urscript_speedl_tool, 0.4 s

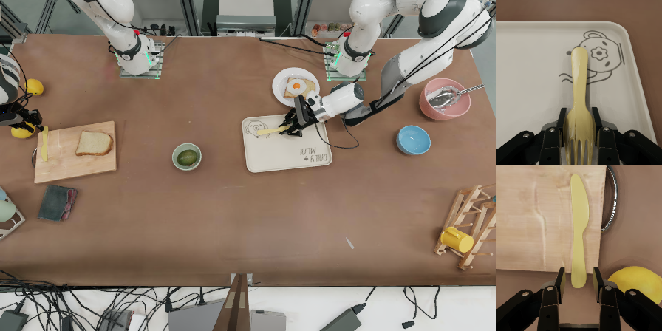R -895 966 496, 4 99 -17, -97 0 -24, 38. L 164 1010 521, -72 69 -8, -11 0 99, 31. Camera 1035, 1 95 33, 100 -1 0

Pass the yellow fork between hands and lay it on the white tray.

speedl(in_tool([-0.002, 0.000, 0.017, 0.00, 0.00, 0.00]), a=5) # right
rq_move(145) # right
speedl(in_tool([0.000, 0.000, -0.002, 0.00, 0.00, 0.01]), a=5) # left
rq_move(121) # left
